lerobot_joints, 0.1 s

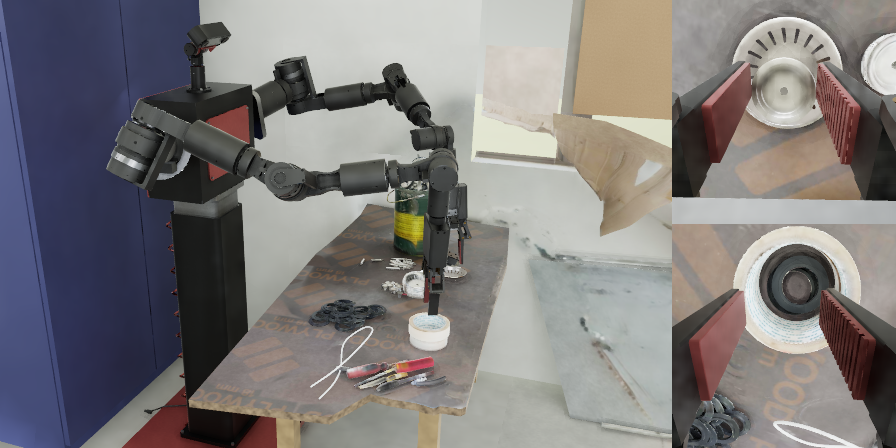R joints -20 74 89 -32 30 100 -9, 634 -189 100, -4 11 -99, 40 -91 -11, 45. L joints -12 61 25 -64 -115 59 14, 611 199 56, 11 -4 -99, -91 -40 -8, 41. Camera 939 -1676 849, -32 88 -34, 94 34 0
{"right_j1.pos": -20.4, "right_j2.pos": 74.1, "right_j3.pos": 88.7, "right_j4.pos": -32.0, "right_j5.pos": 30.0, "right_j6.pos": 99.8, "right_j7.pos": -9.1, "right_grip.pos": 53, "left_j1.pos": -12.0, "left_j2.pos": 60.9, "left_j3.pos": 24.7, "left_j4.pos": -63.8, "left_j5.pos": -114.9, "left_j6.pos": 59.4, "left_j7.pos": 14.0, "left_grip.pos": 48}

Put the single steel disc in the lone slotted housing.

{"right_j1.pos": -20.4, "right_j2.pos": 74.1, "right_j3.pos": 88.7, "right_j4.pos": -32.0, "right_j5.pos": 30.0, "right_j6.pos": 99.8, "right_j7.pos": -9.1, "right_grip.pos": 54, "left_j1.pos": -11.4, "left_j2.pos": 61.3, "left_j3.pos": 24.7, "left_j4.pos": -62.9, "left_j5.pos": -115.0, "left_j6.pos": 59.2, "left_j7.pos": 14.5, "left_grip.pos": 36}
